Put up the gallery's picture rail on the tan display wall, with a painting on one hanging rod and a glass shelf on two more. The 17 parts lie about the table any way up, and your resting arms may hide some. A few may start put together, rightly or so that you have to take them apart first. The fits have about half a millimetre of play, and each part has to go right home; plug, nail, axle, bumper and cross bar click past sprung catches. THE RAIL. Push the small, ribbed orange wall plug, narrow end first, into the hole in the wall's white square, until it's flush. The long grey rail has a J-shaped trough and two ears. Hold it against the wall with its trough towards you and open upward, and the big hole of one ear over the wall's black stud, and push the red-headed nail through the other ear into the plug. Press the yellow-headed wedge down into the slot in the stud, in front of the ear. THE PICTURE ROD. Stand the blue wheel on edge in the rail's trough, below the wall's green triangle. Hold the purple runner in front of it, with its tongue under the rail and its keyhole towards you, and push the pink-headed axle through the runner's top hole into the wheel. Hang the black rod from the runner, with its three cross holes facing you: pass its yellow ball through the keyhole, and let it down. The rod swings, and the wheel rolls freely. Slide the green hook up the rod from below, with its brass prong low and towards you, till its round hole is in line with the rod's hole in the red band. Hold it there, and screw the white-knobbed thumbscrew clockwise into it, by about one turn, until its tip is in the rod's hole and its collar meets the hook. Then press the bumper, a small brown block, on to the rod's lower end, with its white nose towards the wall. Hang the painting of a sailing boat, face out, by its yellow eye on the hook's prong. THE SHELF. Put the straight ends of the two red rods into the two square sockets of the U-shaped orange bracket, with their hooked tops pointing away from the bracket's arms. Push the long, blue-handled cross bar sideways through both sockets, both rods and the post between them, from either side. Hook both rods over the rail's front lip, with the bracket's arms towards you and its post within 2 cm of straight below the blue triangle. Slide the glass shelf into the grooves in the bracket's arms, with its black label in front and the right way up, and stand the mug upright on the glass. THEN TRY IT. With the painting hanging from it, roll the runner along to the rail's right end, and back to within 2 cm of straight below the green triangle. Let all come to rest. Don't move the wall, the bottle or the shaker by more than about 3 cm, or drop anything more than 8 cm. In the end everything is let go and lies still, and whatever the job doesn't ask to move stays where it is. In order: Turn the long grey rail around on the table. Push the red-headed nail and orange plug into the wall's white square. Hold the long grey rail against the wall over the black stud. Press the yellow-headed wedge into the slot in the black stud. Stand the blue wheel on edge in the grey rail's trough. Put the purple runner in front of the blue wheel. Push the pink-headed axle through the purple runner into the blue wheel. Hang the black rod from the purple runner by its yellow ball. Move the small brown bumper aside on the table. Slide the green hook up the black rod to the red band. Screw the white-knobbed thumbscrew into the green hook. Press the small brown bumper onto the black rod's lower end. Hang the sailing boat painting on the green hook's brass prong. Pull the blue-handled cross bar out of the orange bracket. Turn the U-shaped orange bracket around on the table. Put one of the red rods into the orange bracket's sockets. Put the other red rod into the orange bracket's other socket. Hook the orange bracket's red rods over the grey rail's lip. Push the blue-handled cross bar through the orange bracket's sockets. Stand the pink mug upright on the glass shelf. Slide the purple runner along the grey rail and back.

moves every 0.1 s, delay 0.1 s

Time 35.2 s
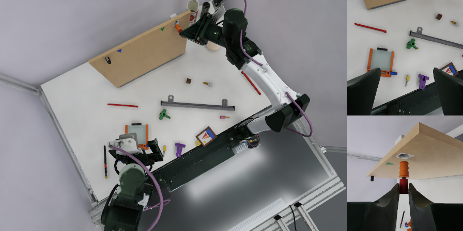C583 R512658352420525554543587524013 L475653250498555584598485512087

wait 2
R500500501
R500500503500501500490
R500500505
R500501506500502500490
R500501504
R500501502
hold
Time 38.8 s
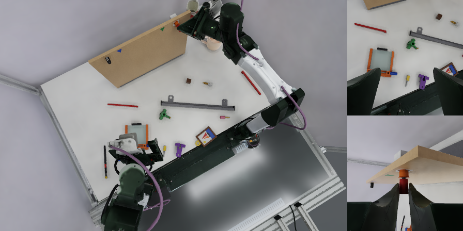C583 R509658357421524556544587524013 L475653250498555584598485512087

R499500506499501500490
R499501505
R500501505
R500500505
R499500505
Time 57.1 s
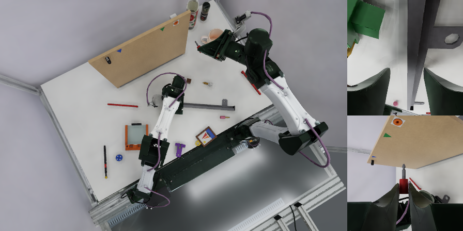C583 R529657336421524556544587524013 L511737291499600498508502600055

L501496503
L501494502
L501493502
L500494502
L500494502
L500493503
L501493504
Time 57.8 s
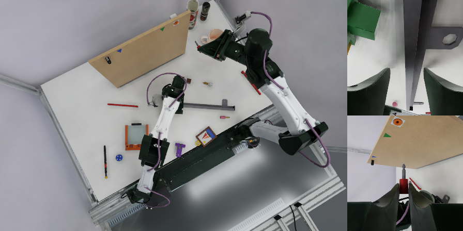C583 R529657336421524556544587524013 L512737292500600499508501600055

L501494504
L501495504
L500496503
L500497502
L500498501
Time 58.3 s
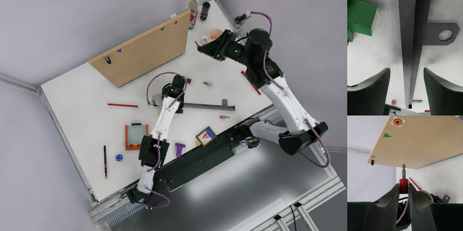C583 R529657336421525556544587524013 L512736293500600501508499600055

hold
hold
hold
hold
hold
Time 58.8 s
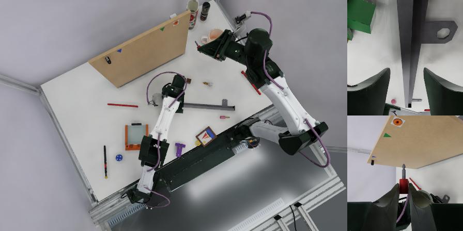C583 R529657336421525556544587524013 L512735293500600501508499600055

L499501500500501500470
L499501500500501500470
L499501500500501500478
hold
hold
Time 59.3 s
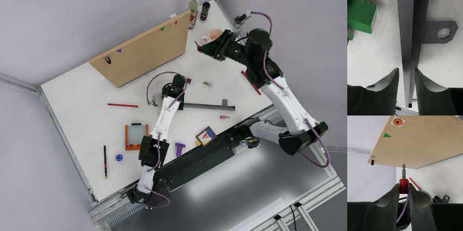C583 R529657336421525556544587524013 L512735293500600501508499600025

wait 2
L500503501
L500505501
L500508501
L499510501
L499510500
L499510499
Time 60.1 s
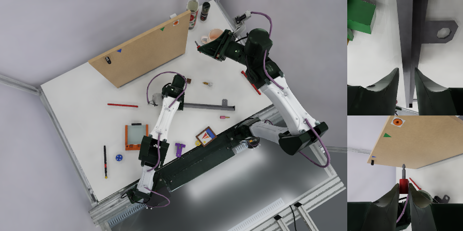C583 R529657336421525556544587524013 L512735293500600501509499600025

L499510498
L498510497
L498510497498499501476
L498510497498499501476
L499509497499499501485
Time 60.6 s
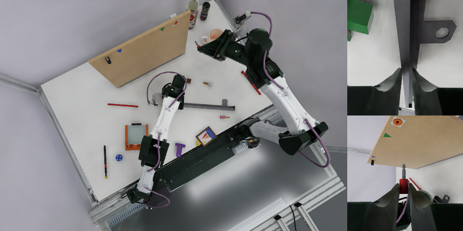C583 R529657336421525556544587524013 L512736293501600501509499600012

L499509497499499500489
L499509497498499500489
L499508498498499501489
L499498497
L499488497
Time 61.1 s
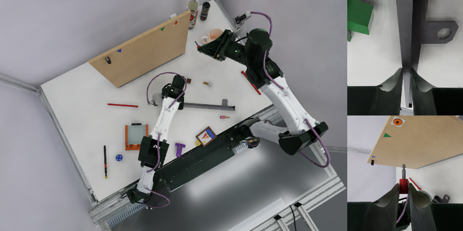C583 R529657336421525556544587524013 L512736293501600502509498600012

L499478498
L500468499
L500470502
L500477502
L499486499
L500489500
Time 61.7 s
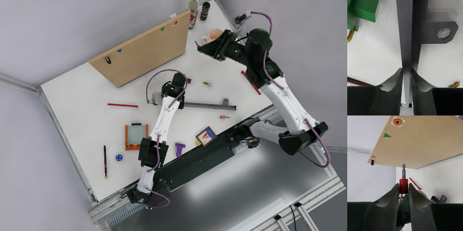C583 R529657336421525556544587524013 L512731292500600500509500600012

L500489502
L501489503
L501491504
L500495502
L500497501
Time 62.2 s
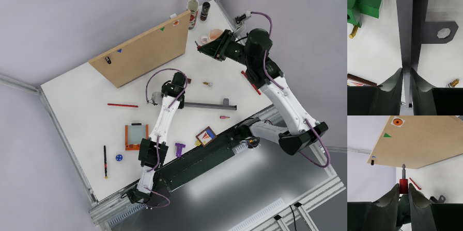C583 R529657336421525556544587524013 L512728293500600500509500600012

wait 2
L497498508505500500490
L493497516510500500490
L488494527517500501490
L484491536522500501490
L480481545529499502490
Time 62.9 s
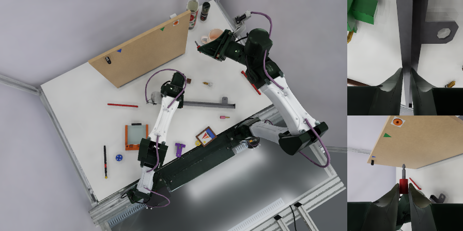C583 R529657336421525556544587524013 L510730295499600504507496600012

L480474551533500502490
L478469552535500503490
L477466553536499504490
L476464551536498504490
L474461550536497505490
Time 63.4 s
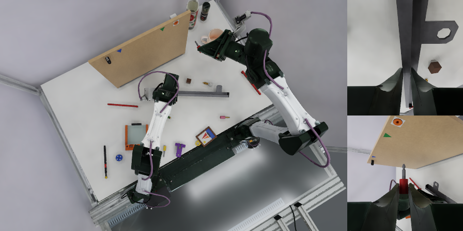C583 R529657336421525556544587524013 L501725309495593536504464593012

L473455547537497505490
L471449546538496506490
L470444541538495506490
L469440539538494507490
L477448531531495505490
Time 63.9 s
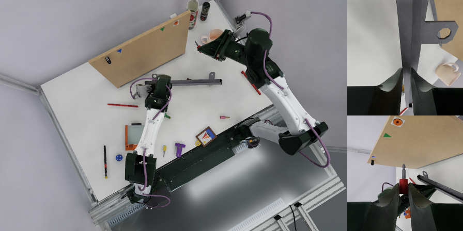C583 R529657336421525556544587524013 L492717319488579561502439579012

L476447527531495505490
L474444523531494505490
L478451518527495505490
L474444516529493505490
L473438514531492505490
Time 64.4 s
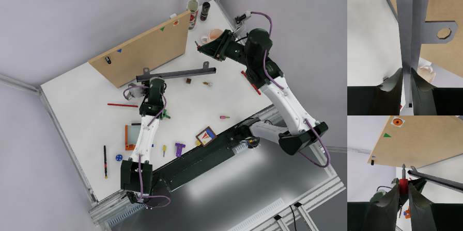C583 R529657336421525556544587524013 L483706324480560578500421561012

L476445510528493505490
L473440507529492505490
L471436505531491505490
L474442502528492504490
L472438498529491505490
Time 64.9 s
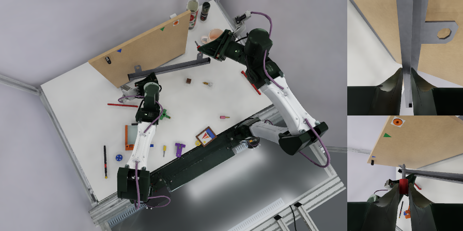C583 R529657336421525556544587524013 L475696325471541586499410543012

L471435494530490505490
L474440493528491504490
L471437490529490504490
L469435489530490504490
L469440491529490504490
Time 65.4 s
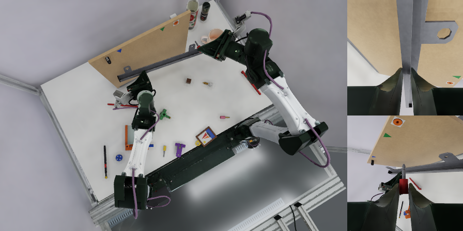C583 R529657336421525556544587524013 L466684322461522589499403523012

L470443494527491504490
R492500503 L476451501522494503490
R483500507 L482460505518496502490
R478499512 L489470504513498502490
R475494513 L494474504511499502490
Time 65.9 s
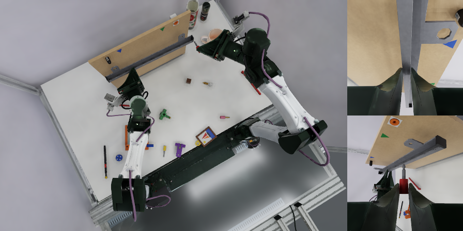C583 R527660337421527555545587522013 L458676322454508588499400508012

R482486511504500502490 L498476504510499502490
R486480511505500503490 L498477504510500502490
R488480510505500503490 L498477504510500502490
R487481509505500503490 L498477504510500502490
R487485508504500502490 L499478503509500502490
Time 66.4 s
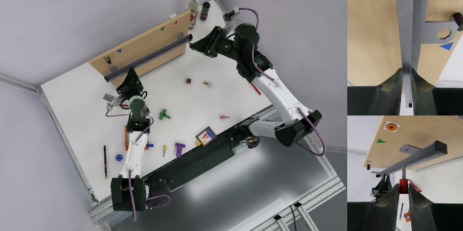C583 R521661341421528554545587521013 L457674323453506588500400506012

R490486505504500502490 L499481502508500501490
R492485506504500502490 L500485501507500501490
R492485506504500502490 L500490500505500500490
R491484508504500502490 L500495500
R492485507504500502490
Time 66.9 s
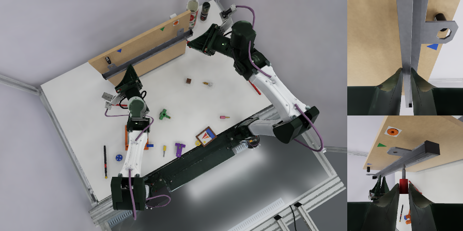C583 R519661343421528554545587521013 L457669323453499588501400499012

R493486504504500502490
R495486502504500502490 L500503500
R495485501504500502490 L500503500
R496485501504500502490 L500503500
R496485501504500502490 L500503500
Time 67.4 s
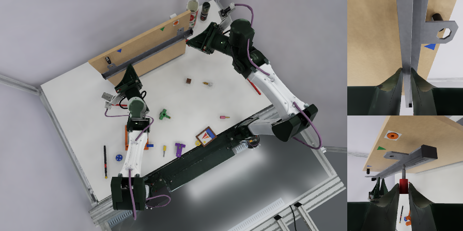C583 R518661344421528555546587521013 L457669323453498588501400498012

R496487500503500502490 L500503500
R497492500 L500503500
R499497501 L500503500
L500503500
L500503500
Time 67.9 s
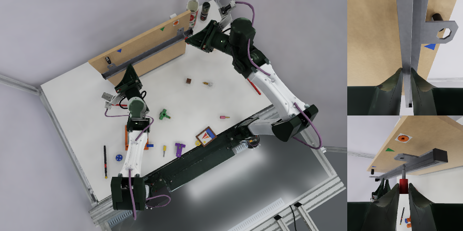C583 R517657344421525556544587524013 L457669323453498588501400498012

L500503500
L500502500
L500502500
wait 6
L499499501
L498499502
L497499503
L497498504
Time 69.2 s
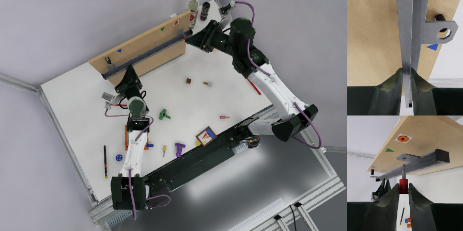C583 R517657344421525556544587524013 L456670323453499588501400499012

L498497504
L499495504
L500495504
L500496504
L500497504
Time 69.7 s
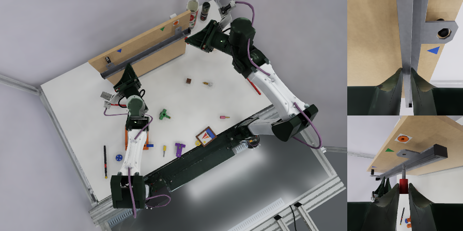C583 R517657344421525556544587524013 L455670324452499588501400500012

L500497504
L500497504
L500496505
L500496505
L499496506
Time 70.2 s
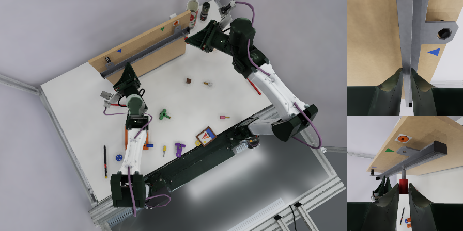C583 R517657344421525556544587524013 L455670325452499588501400500012

L499496506
L500496506
L500496505
L500496504
L500496504
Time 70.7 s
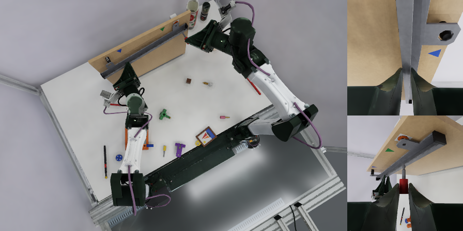C583 R517657344421525556544587524013 L454670326452500588501400500012

L500495504
L500495503
L500495503
L500496503
L500495503
L500495503
L500496503
L500496503
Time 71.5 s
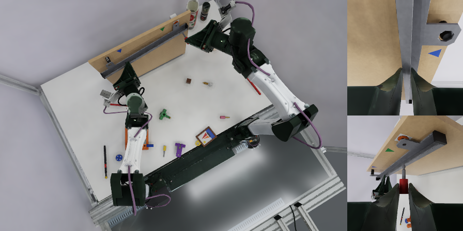C583 R517657344421525556544587524013 L454670326452500588501400500012

L500496502
L499497501
L500499498
L500499498
L499499497
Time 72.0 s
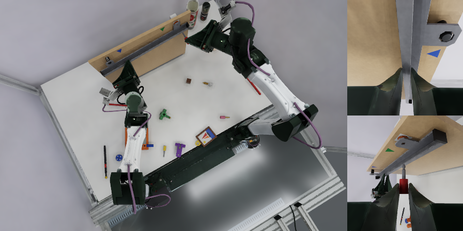C583 R517657344421525556544587524013 L455669327454499589501400499012

L500499498
L500499498
L500499498
L500499498
L500499498
L500500498
L500500498
R499500503 L499500499
R498500506 L499499501499501499490
R495500509 L497499503
R494501510 L497499505497503499490
R493501511 L496499507497503498490
R493501511 L494499509496504498490
R496500508 L495499508497503498490
